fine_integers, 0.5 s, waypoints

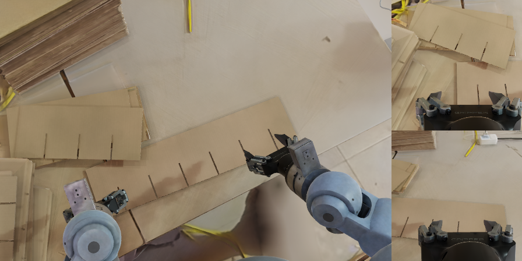R 358 -241 131, 66 3 -75, 1 -100 -3, 79. L 416 138 126, 42 -5 -91, -12 -99 0, 88. Camera 122 49 1292, 27 -14 -95, -47 -88 0
35837,-24094,13112,-29121,1,-10892,7864,41636,13822,12605,30383,-1843,6687,8837

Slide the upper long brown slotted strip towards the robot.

40245,-18665,5097,-30226,1492,-9370,7750,42942,7443,4305,31224,-1634,2465,8758
